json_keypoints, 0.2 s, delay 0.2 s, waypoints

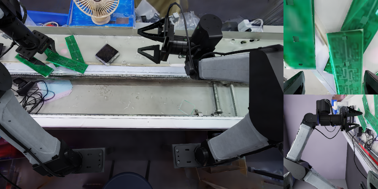R 353 -20 309, 14 99 1, 0 1 -100, 87. L 401 362 163, 1 -3 -100, 87 -50 3, 67. Camera 57 5 682, 31 -4 -95, -4 -100 3
{"right": {"points": [336.0, -138.8, 308.5, 352.5, -20.2, 362.8, 352.7, -19.6, 255.7]}, "left": {"points": [399.3, 365.6, 283.2, 438.8, 340.5, 164.4, 363.4, 384.1, 162.1]}}

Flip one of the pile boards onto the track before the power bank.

{"right": {"points": [337.5, -139.4, 307.8, 353.5, -20.8, 362.7, 353.3, -20.1, 254.4]}, "left": {"points": [392.6, 319.8, 298.1, 436.9, 299.8, 180.7, 361.4, 334.9, 175.8]}}
